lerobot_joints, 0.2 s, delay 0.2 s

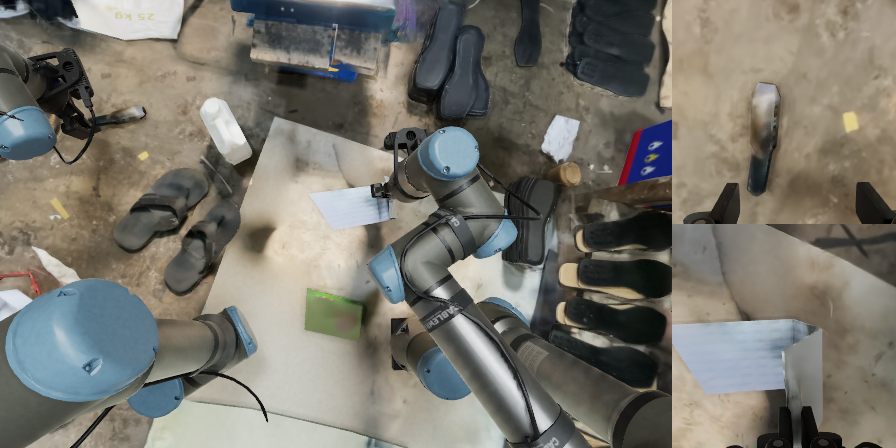R joints -57 -81 -119 -72 93 27, 394 -195 190, -4 0 -100, 11 -99 0, 9. L joints -59 -107 -99 -61 88 99, 578 483 148, 5 -3 -100, -93 -37 -3, 77. Camera 293 10 949, 4 -10 -99, -1 -100 10
{"right_j1.pos": -56.9, "right_j2.pos": -81.0, "right_j3.pos": -119.2, "right_j4.pos": -72.5, "right_j5.pos": 92.6, "right_j6.pos": 26.9, "right_grip.pos": 10, "left_j1.pos": -59.1, "left_j2.pos": -107.3, "left_j3.pos": -99.0, "left_j4.pos": -61.2, "left_j5.pos": 88.3, "left_j6.pos": 98.8, "left_grip.pos": 88}

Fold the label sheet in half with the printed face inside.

{"right_j1.pos": -56.9, "right_j2.pos": -81.0, "right_j3.pos": -119.2, "right_j4.pos": -72.5, "right_j5.pos": 92.6, "right_j6.pos": 26.9, "right_grip.pos": 0, "left_j1.pos": -59.6, "left_j2.pos": -109.7, "left_j3.pos": -97.3, "left_j4.pos": -61.2, "left_j5.pos": 89.3, "left_j6.pos": 101.3, "left_grip.pos": 88}
